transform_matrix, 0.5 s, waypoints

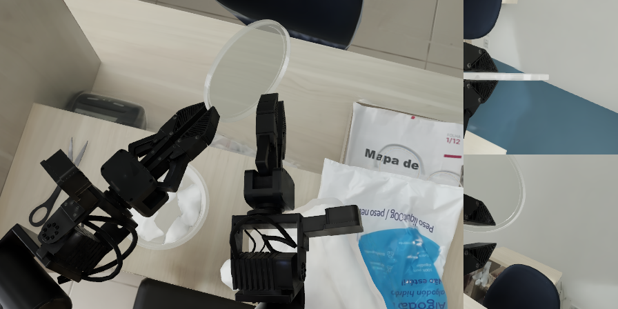R 453 8 137, 97 20 -14, -6 -36 -93, 23. L 396 93 201, 86 -51 0, -48 -79 38, 10. Camera 199 7 898, 21 5 -98, 24 -97 0
right matrix: 0.237 -0.059 0.970 0.453 -0.912 -0.359 0.201 0.008 0.336 -0.932 -0.139 0.137; gripper: 0.023
left matrix: 0.192 -0.477 0.858 0.396 0.326 -0.793 -0.514 0.093 0.926 0.378 0.004 0.201; gripper: 0.010

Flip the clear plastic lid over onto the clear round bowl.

right matrix: 0.249 -0.050 0.967 0.429 -0.896 -0.392 0.210 -0.017 0.368 -0.919 -0.142 0.149; gripper: 0.024
left matrix: 0.138 -0.493 0.859 0.383 0.175 -0.841 -0.511 0.100 0.975 0.221 -0.030 0.195; gripper: 0.000
